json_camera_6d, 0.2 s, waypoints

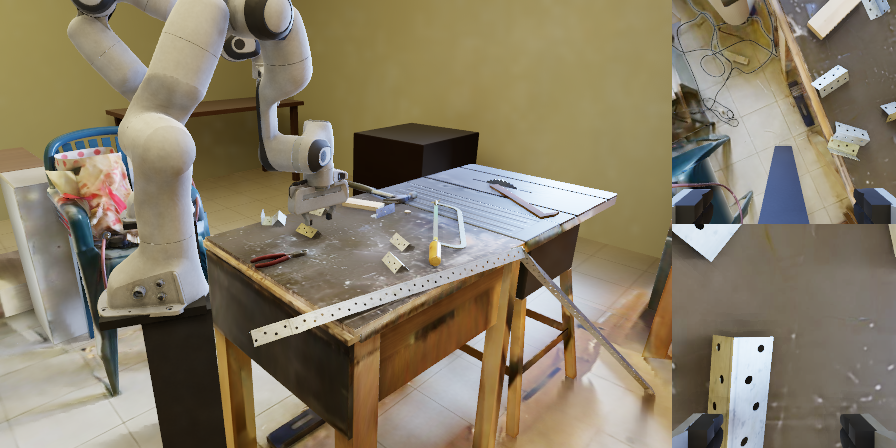R -50 -15 1381, 0 94 35, 76 -23 61, 64. L -221 -356 1517, -2 94 34, 33 33 -89, 78. Camera 521, 0 -93 -36
{"right": {"position": [-0.050, -0.015, 1.381], "rotation": [-0.650, -0.266, 0.712, 0.760, -0.230, 0.608], "gripper": 0.064}, "left": {"position": [-0.221, -0.356, 1.517], "rotation": [0.945, -0.094, 0.315, 0.328, 0.329, -0.886], "gripper": 0.078}}

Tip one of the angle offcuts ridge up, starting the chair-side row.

{"right": {"position": [-0.059, -0.039, 1.361], "rotation": [-0.656, -0.275, 0.703, 0.755, -0.232, 0.614], "gripper": 0.047}, "left": {"position": [-0.221, -0.356, 1.517], "rotation": [0.945, -0.094, 0.315, 0.328, 0.329, -0.886], "gripper": 0.078}}
